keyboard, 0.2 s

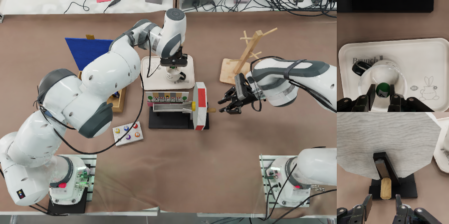R 244 911 340, -67 73 -12, 2 18 98, 40. L 13 922 579, -1 100 0, -100 -1 2, 25. Camera 1046, -1 95 32, 100 1 0

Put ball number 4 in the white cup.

R> x1 L> f10 x25
